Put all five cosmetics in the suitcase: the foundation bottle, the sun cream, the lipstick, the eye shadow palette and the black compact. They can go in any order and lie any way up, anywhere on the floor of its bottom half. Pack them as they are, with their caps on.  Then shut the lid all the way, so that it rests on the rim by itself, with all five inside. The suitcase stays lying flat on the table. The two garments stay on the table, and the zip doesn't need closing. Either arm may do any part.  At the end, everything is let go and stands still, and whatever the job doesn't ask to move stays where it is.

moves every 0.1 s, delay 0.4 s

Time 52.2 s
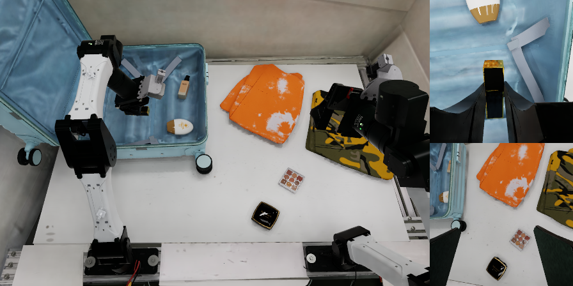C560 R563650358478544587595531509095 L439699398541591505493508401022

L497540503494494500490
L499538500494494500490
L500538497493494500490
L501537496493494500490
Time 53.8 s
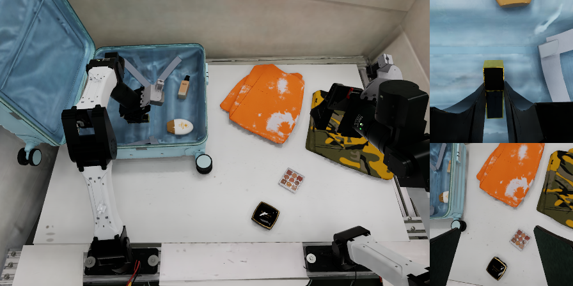C560 R563650358478544587595531509095 L433723407541591507504506400022

L502517491493498500516
L501512493495499500500
L501505496
L500500498
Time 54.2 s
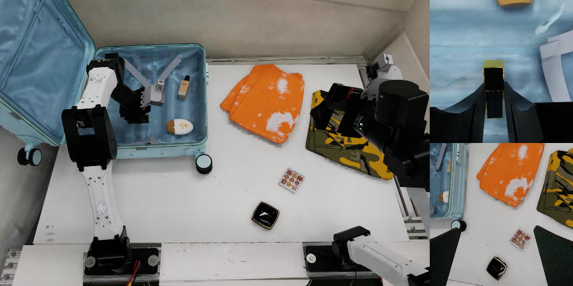C560 R563650358478544587595531509095 L433724407541591507505506400029

L500498499
L500497500
L500497500
L500497500
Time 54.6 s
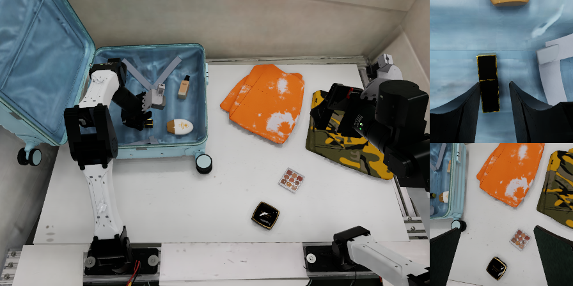C560 R563650358478544587595531509095 L433729406541591503506500400038

L499498500
L499498500
L499498500
L500498500
L500498500
L500498500
L499498500
L499498501
L499498501
L500498501
L500498501
L500498501
L499498501
L499498501
L499498501
L500498501
L500498501
L500498501
L499498501
L499498501
L499498501
L500498501
L500484501
L500470500
L508450496
L517438490
L533437478
L546439470497500500500
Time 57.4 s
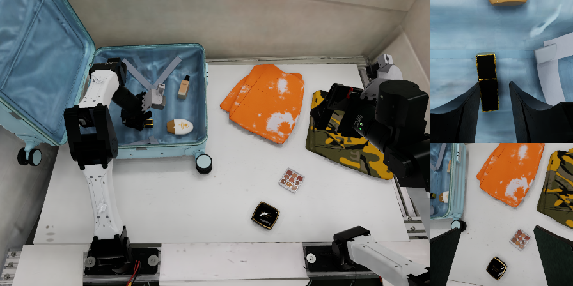C560 R563650358478544587595531509095 L433728405541591502506500400038

L550456464495497499509
L546469465495494499509
L539480469495490499506
L525494477494490499500
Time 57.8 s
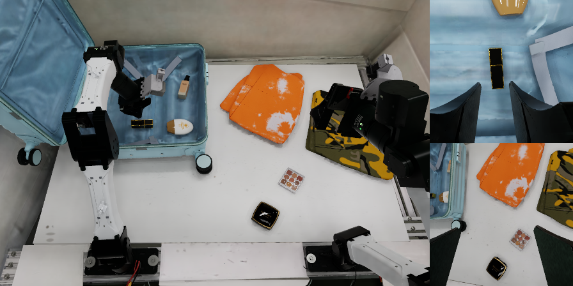C560 R563650358478544587595531509095 L438710406540591507505505400038

L527499480495488499510
L530502481497487499510
L536502477498485498508
L531498485500488498500
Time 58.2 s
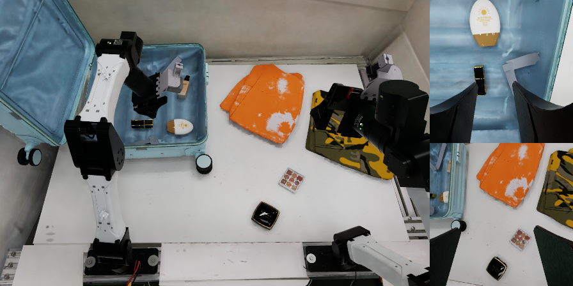C560 R563650358478544587595531509095 L452696396541591506507504400046

L531497487502485497510
L530500487502483497510
L532507481500482498507
L538505479501481498509
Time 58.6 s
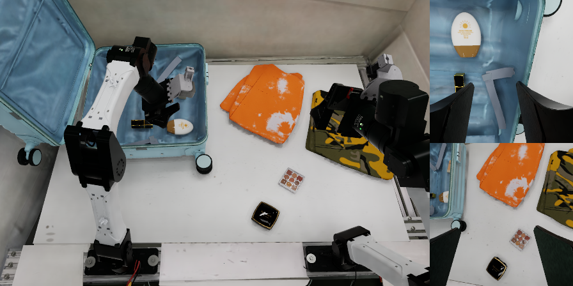C560 R563650358478544587595531509095 L461695387541591505516499401056

L539503480503480497509
L535505483503479497507
L534506483503478496510
L535507484503478496509
